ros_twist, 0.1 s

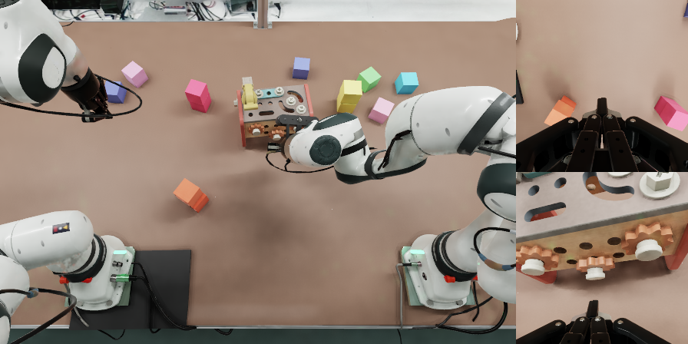R 347 -45 104, 43 23 -87, 6 -97 -23, 1. L 330 422 341, 0 0 -100, 100 1 0, 1. Camera -87 27 1040, 35 0 -94, 0 -100 0

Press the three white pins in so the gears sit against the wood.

right_twist: {linear: {x: 0.015, y: 0.002, z: -0.019}, angular: {x: 0.03, y: 0.02, z: -0.01}}
right_gripper: {position: 0.000}
left_twist: {linear: {x: 0.000, y: 0.000, z: 0.000}, angular: {x: 0.00, y: 0.00, z: 0.00}}
left_gripper: {position: 0.000}
